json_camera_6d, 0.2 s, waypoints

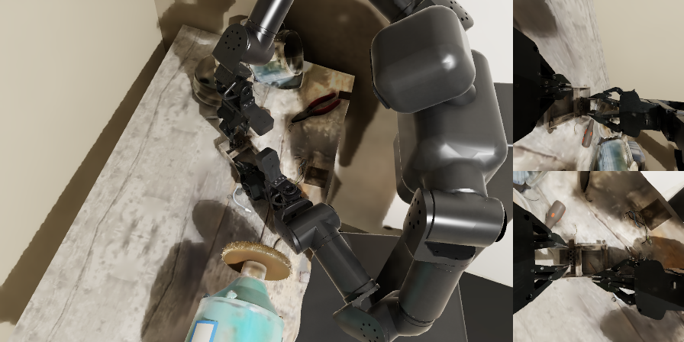R -55 -101 1361, 0 54 84, -76 54 -35, 33. L -44 -8 1336, -62 -40 67, 76 -54 37, 3. Camera 1149, 0 -54 -84
{"right": {"position": [-0.055, -0.101, 1.361], "rotation": [0.645, 0.642, -0.414, -0.764, 0.540, -0.352], "gripper": 0.033}, "left": {"position": [-0.044, -0.008, 1.336], "rotation": [-0.212, -0.741, -0.637, 0.757, -0.537, 0.373], "gripper": 0.003}}

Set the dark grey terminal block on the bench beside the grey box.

{"right": {"position": [-0.055, -0.101, 1.360], "rotation": [0.645, 0.643, -0.413, -0.764, 0.541, -0.352], "gripper": 0.033}, "left": {"position": [-0.044, -0.008, 1.336], "rotation": [-0.212, -0.741, -0.637, 0.757, -0.537, 0.373], "gripper": 0.000}}
